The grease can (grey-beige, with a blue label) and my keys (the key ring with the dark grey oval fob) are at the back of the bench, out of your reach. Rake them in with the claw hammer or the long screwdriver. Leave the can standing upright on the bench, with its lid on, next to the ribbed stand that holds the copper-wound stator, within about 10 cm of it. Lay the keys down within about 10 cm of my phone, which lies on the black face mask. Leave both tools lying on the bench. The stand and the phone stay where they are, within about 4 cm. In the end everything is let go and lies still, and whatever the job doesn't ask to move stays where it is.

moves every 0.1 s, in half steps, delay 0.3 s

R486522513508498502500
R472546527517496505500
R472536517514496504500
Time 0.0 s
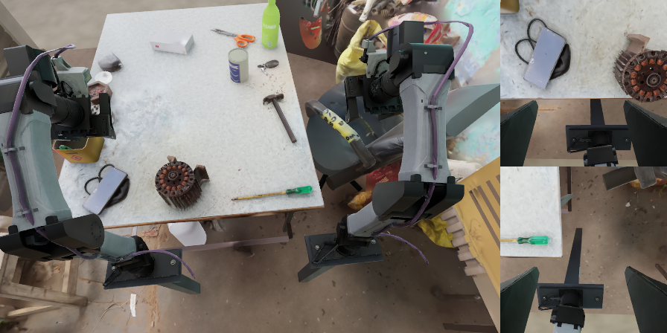C561 R572636370495590543599500512087 L398631353493586550600503508087

R468530510517496505492
R463532523525496507492
R456544525525496507495
R454552525523496508494
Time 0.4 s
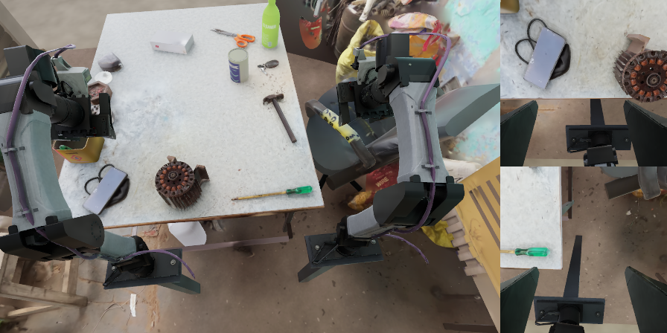C561 R570644374493588547599500514086 L398631353493586550600503508087

R453554527525496509494
R456552523525498509500
R456550523525498509494
R458550526522496510494
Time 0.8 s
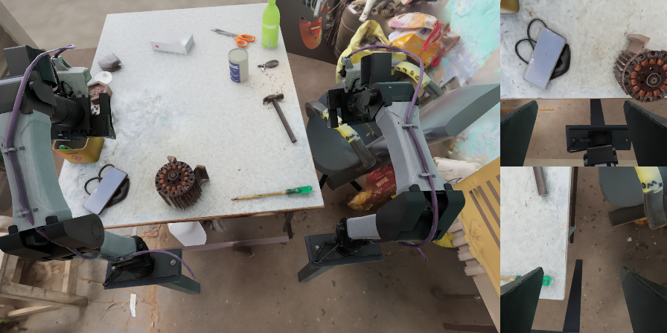C561 R563654381489580559598500518076 L398631353493586550600503508087

R460552526523496508500
R457554528523496508495
R455554527523496508495
R459554528521496508500
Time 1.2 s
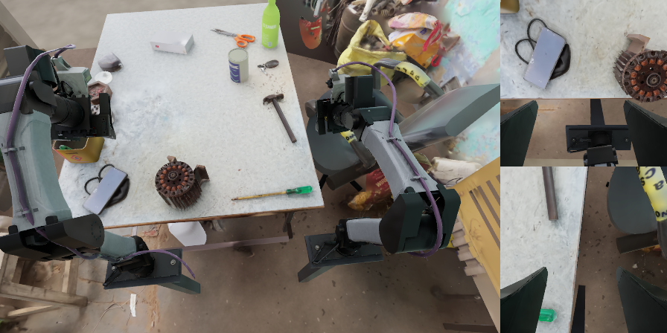C561 R556665387484570570598501522069 L398631353493586550600503508087

R461562529519498507494
R461570529517498507494
R460572526517496507500
R462568525515496506495
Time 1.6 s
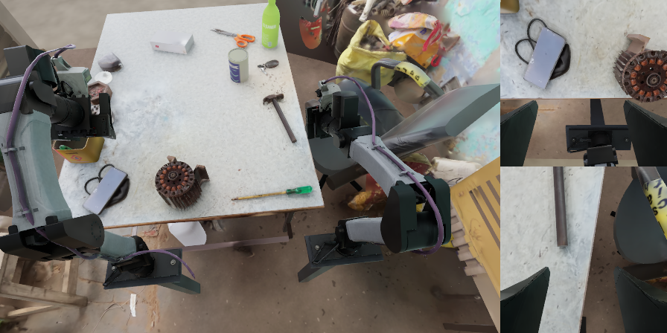C561 R549674393478556580597500526064 L398631353493586550600503508087

R467562522513498506495
R470552519511498505500
R475542514509498505500
R480532511505500504500
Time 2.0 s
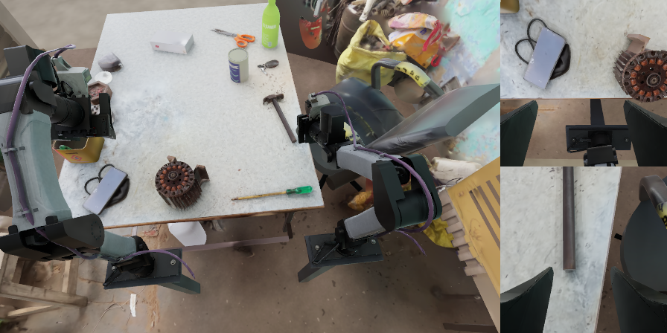C561 R543685399474545586596500529056 L398631353493586550600503508087

R483524510505500504500
R485516510505500504500
R486514506505500504500
R488514507
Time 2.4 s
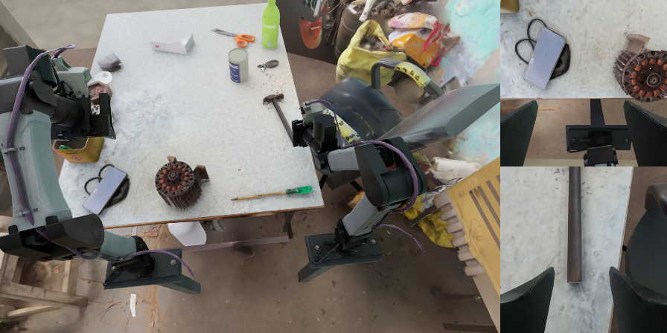C561 R539692402472539588595499531055 L398631353493586550600503508087

R486514506505500504500
R488512507505500504500
R488512505
R491508502
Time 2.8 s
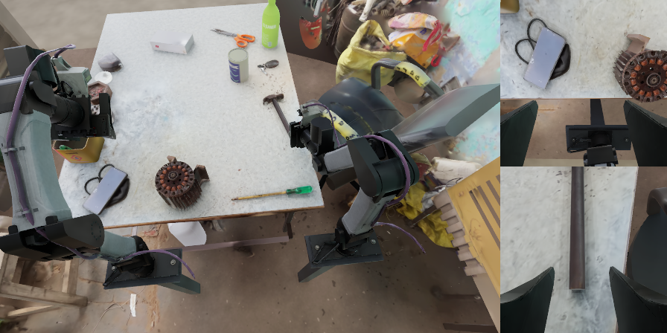C561 R538695404471536589595499531055 L398631353493586550600503508087

R491500502
R493496502
R493496502
R493496502
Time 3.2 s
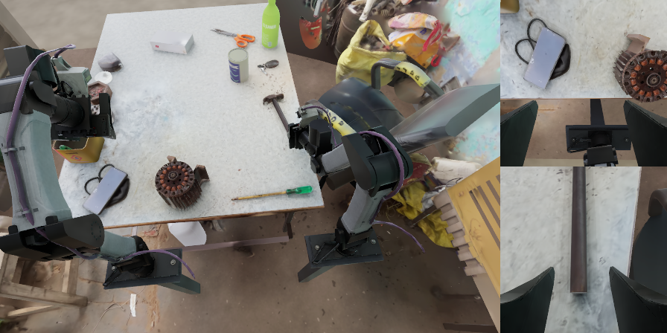C561 R537697404471535589595499531055 L398631353493586550600503508087

R493496502
R495498503
R498498501
hold
R498496501
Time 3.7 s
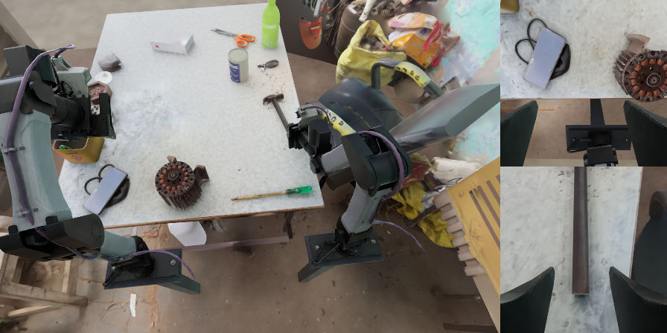C561 R537697404471535589595499531055 L398631353493586550600503508087

hold
hold
hold
hold
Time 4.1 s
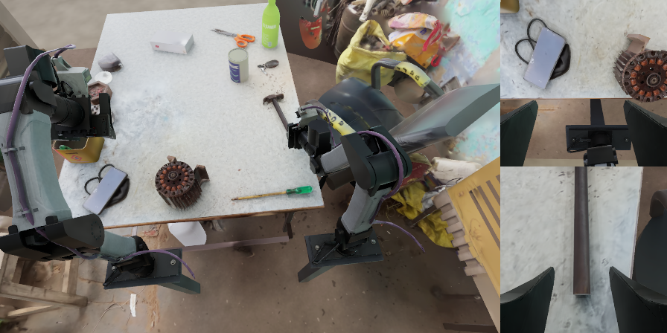C561 R536697404471535589595500531055 L398631353493586550600503508087

hold
R498520508
R494540513502498501500
R494554513
R495550511
R494528513
R494516515
R494510515
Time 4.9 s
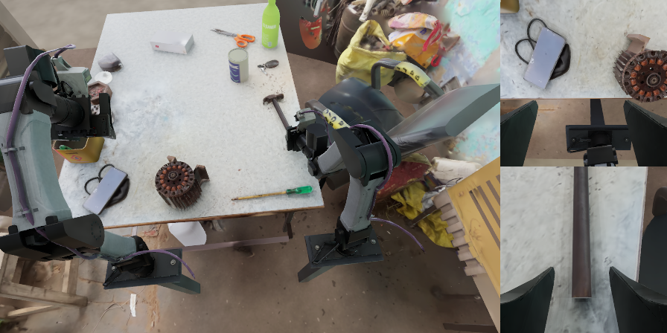C561 R536703405471534589595500531055 L398631353493586550600503508087

R495514511
R496514507498498499460
R497512503498498499460
R498512501496498499463
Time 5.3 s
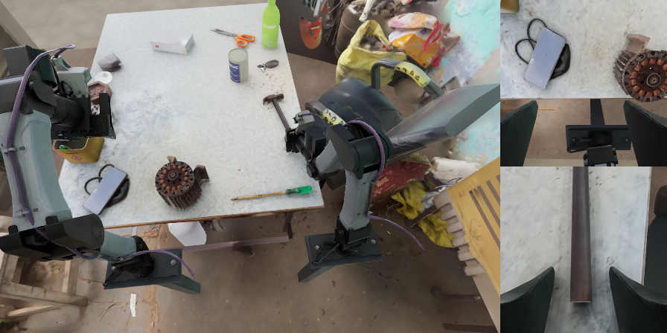C561 R536706407471533590595500531055 L398631353493586550600503508087

R498514501496498499480
R498512501496498499480
R500512500496498499480
R494496515490500497490
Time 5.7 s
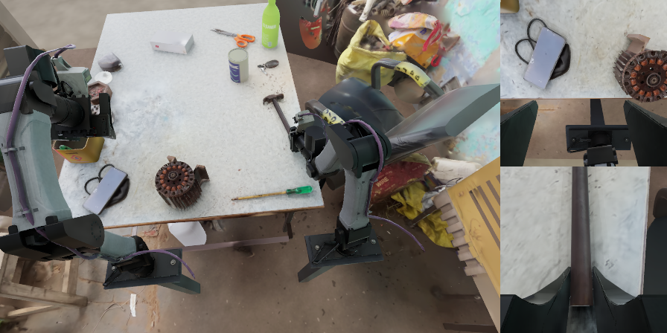C561 R536706407471532590595499531020 L398631353493586550600503508087

R487482532485500494490
R483464547486502490490
R479452554494502486490
R474448563507502475490
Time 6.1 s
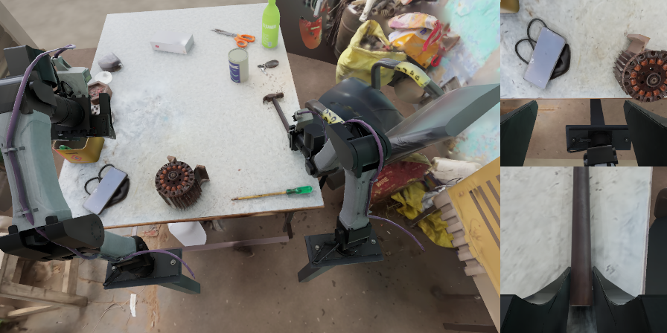C561 R535706410471535589595500531020 L398631353493586550600503508087

R474442574518500465490
R473440584526498457490
R478440587529500456490
R490442568526500466490
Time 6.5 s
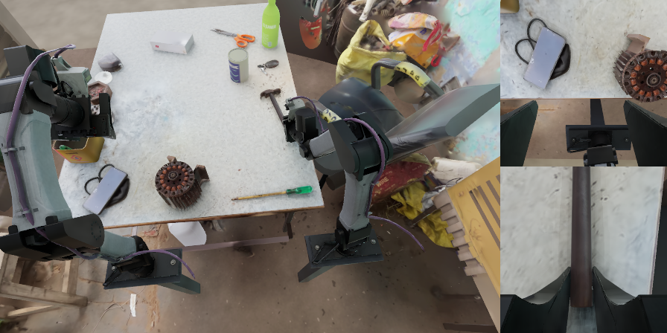C561 R531706416475548584595495531020 L398631353493586550600503508087

R496440561525502468490
R496440559525502470490
R494440561524502471490
R496442553523502475490
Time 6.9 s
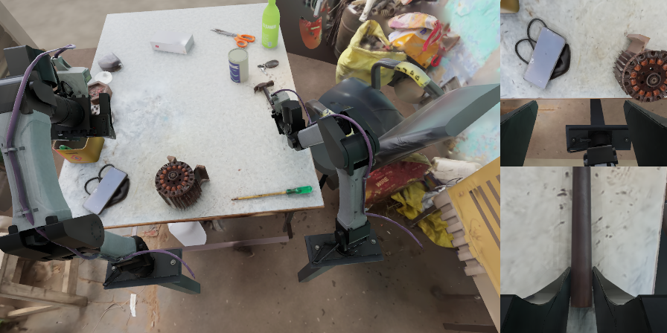C561 R526705425481548586591477533020 L398631353493586550600503508087

R497442547522502479490
R499442543520502481490
R497444541519502482490
R498444539519502482490
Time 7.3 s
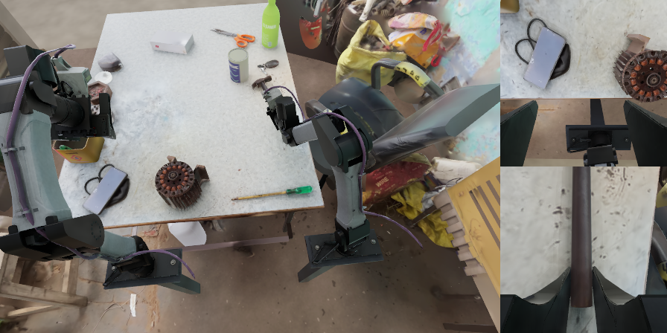C561 R525704430486546588587464533020 L398631353493586550600503508087

R496444538519504484490
R496444538519502484490
R497446532518502488490
R501446527517502492490
